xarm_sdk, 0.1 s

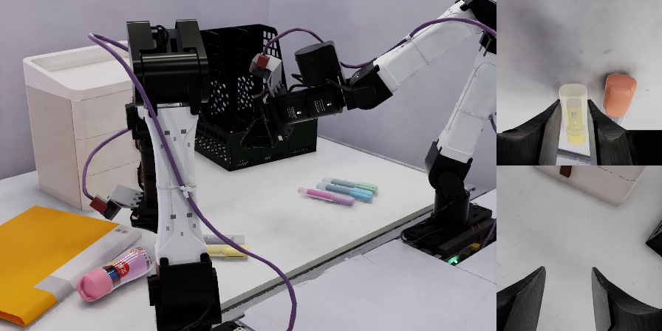R 317 -81 160, 84 44 -32, 50 -86 14, 42. L 250 123 21, -1 -4 -100, 72 -70 2, 23. Camera -589 723 580, 69 -62 -37, -66 -75 0
right.set_servo_cartesian([317.3, -81.4, 159.6, 155.5, -69.7, 53.2])
right.set_gripper_position(431)
left.set_servo_cartesian([249.9, 123.5, 21.3, 178.8, 1.8, 45.8])
left.set_gripper_position(240)

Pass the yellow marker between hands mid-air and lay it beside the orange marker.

right.set_servo_cartesian([337.6, -93.5, 157.7, 147.3, -73.0, 61.3])
right.set_gripper_position(440)
left.set_servo_cartesian([251.3, 126.0, 13.6, 178.9, 1.4, 45.8])
left.set_gripper_position(0)
